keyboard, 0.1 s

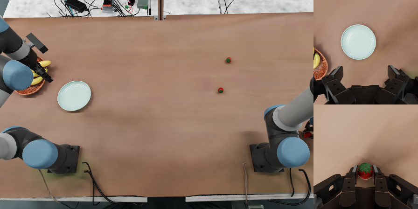R 797 1002 228, 0 100 0, 63 0 -77, 26. L -505 698 427, 0 100 0, 73 0 -68, 85. Camera 1033, -2 93 37, 100 2 0

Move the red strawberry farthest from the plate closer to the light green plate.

R> r2 x26
